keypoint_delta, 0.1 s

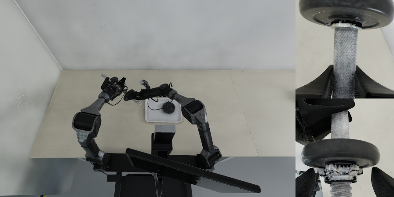R -97 892 531, -92 38 -3, 33 83 45, 73. L -178 887 600, 8 80 59, 54 -53 65, 24. Camera 1046, 0 86 51, 100 -1 0

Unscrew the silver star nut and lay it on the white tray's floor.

R498499501501505505498496502 L500500500487513485513487515
